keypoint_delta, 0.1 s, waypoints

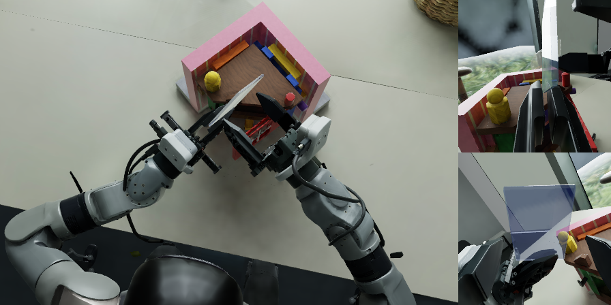R 23 675 238, -66 -17 73, 58 50 65, 82. L -3 707 251, 74 -24 63, 67 16 -72, 4. Camera 936, 0 97 25, 100 0 0

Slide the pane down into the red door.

R509500490498493496501499503 L499500501498498502504500495
